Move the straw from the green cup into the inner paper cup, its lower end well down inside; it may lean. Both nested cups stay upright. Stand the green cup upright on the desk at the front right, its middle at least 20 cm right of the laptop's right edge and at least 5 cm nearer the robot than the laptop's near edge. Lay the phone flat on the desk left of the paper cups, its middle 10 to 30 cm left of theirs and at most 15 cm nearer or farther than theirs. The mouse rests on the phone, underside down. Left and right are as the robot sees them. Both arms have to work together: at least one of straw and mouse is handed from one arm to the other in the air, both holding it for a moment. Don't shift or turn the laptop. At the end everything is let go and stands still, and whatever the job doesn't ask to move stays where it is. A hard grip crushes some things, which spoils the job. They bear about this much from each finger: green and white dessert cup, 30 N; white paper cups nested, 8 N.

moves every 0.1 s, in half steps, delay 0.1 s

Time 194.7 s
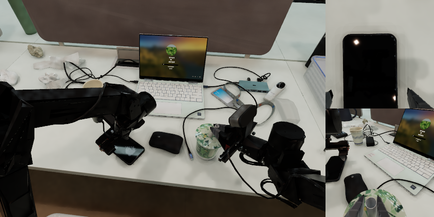C549 R538619337430521568570506571011 L464646346469592523561501579088

R504502504500504500489 L504502496
R504500504500504500490 L504502496
R504500502500502500490 L502502496
L502502496
hold
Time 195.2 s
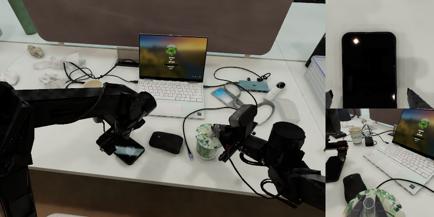C549 R538619338430521568571507570011 L464647345469593522561502579088

hold
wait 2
R502486500 L500508498
R504472500 L500518496
R506460498 L500524498
R506456498 L502528502
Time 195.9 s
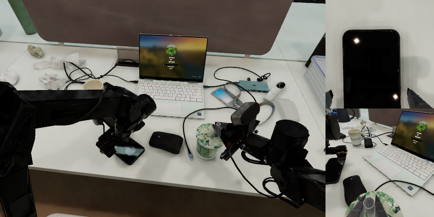C549 R539614338431521569572506569011 L464649345470593522561502579088

R506442496 L502526502
R507430493 L500524502
R509422493 L500518502
R509424491 L500514500
R505440492 L500506500
